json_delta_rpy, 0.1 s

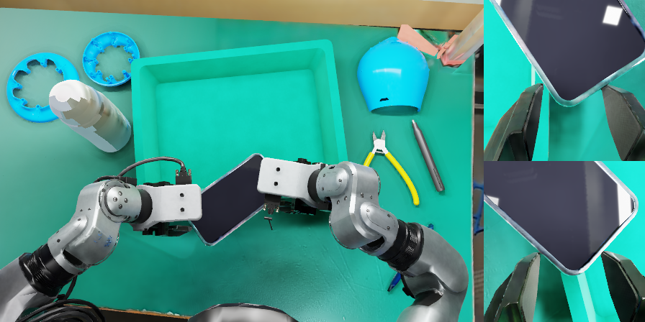R 264 -22 112, 8 53 -85, 99 -13 1, 46. L 217 127 117, 2 -49 -87, -100 -9 3, 46. Camera 156 2 865, 20 5 -98, 5 -100 -4

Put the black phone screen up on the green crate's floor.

{"right": {"position": {"x": 4.7, "y": -0.9, "z": 0.1}, "rotation": {"roll": -0.7, "pitch": 0.0, "yaw": -0.4}, "grip": 0.54}, "left": {"position": {"x": 5.7, "y": -0.8, "z": -0.1}, "rotation": {"roll": 0.6, "pitch": 0.1, "yaw": -0.5}, "grip": 0.55}}
